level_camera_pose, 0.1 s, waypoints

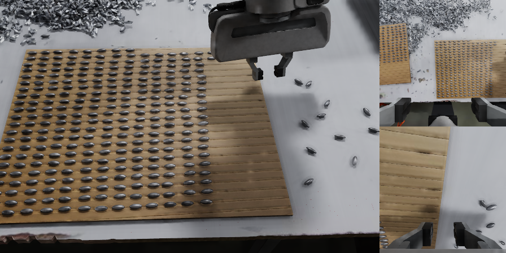R 154 451 427, 11 89 -43, 98 -3 19, 27. L -258 182 325, 0 100 1, 100 0 2, 78. Camera 499, 2 83 56, 100 -3 0
R538613357511589457598497519027 L435545331500600501600500502078

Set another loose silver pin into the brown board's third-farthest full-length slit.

R549613351515580442597499523028
